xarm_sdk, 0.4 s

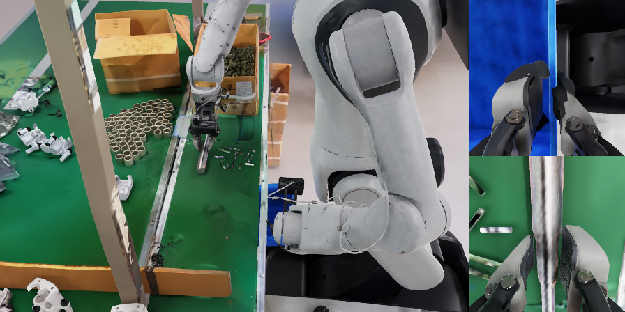R 371 -83 20, -2 43 -90, 100 4 0, 21. L 88 92 -69, 1 -72 -69, -100 -3 1, 2. Camera 138 959 911, 10 -75 -65, -99 -13 0
right.set_servo_cartesian([370.9, -83.2, 20.0, -179.9, -25.4, 92.5])
right.set_gripper_position(147)
left.set_servo_cartesian([87.6, 91.7, -69.4, 178.8, -46.3, -87.4])
left.set_gripper_position(17)

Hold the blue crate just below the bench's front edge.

right.set_servo_cartesian([369.5, -83.9, 17.0, -179.8, -25.0, 92.8])
right.set_gripper_position(0)
left.set_servo_cartesian([92.7, 22.9, -67.9, 176.5, -47.0, -87.3])
left.set_gripper_position(0)
